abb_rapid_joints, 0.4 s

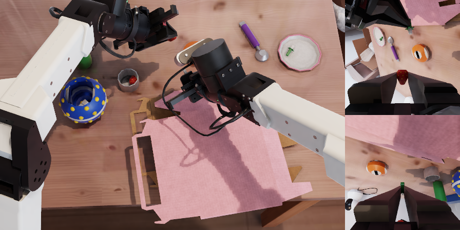R joints 35 108 73 -15 5 3, 405 -29 113, 56 32 -76, -50 86 -1, 6. L joints -23 124 111 -40 31 -34, 477 12 168, 26 -67 -69, 6 73 -68, 18. Camera -2 29 885, 39 -2 -92, -4 -100 0
T_ROB_R: MoveAbsJ [35.1,108.3,73.0,-15.3,5.0,2.7], vmax, fine, tool0;
T_ROB_R: g_MoveTo 5.5;
T_ROB_L: MoveAbsJ [-22.8,124.3,111.2,-40.3,31.2,-34.3], vmax, fine, tool0;
T_ROB_L: g_MoveTo 18.3;

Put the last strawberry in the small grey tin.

T_ROB_R: MoveAbsJ [34.7,108.2,72.9,-15.4,4.9,2.8], vmax, fine, tool0;
T_ROB_R: g_MoveTo 0.0;
T_ROB_L: MoveAbsJ [-22.7,124.0,111.0,-40.4,30.6,-34.2], vmax, fine, tool0;
T_ROB_L: g_MoveTo 11.3;
